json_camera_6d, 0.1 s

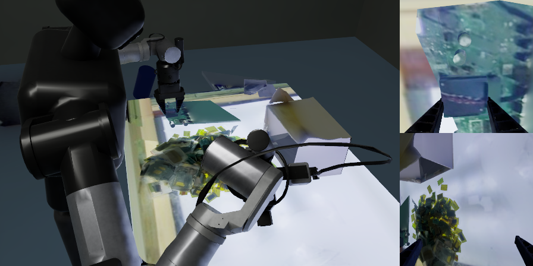R 151 127 849, 35 20 91, 12 96 -26, 103. L -122 -89 1546, 1 79 61, 97 -15 18, 50. Camera 895, 0 -79 -61
{"right": {"position": [0.151, 0.127, 0.849], "rotation": [0.929, -0.202, -0.310, 0.121, 0.958, -0.261], "gripper": 0.103}, "left": {"position": [-0.122, -0.089, 1.546], "rotation": [-0.237, -0.588, 0.774, 0.971, -0.151, 0.183], "gripper": 0.050}}

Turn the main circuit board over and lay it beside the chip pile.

{"right": {"position": [0.151, 0.127, 0.849], "rotation": [0.929, -0.202, -0.311, 0.121, 0.958, -0.260], "gripper": 0.103}, "left": {"position": [-0.123, -0.089, 1.548], "rotation": [-0.236, -0.595, 0.768, 0.972, -0.146, 0.186], "gripper": 0.008}}
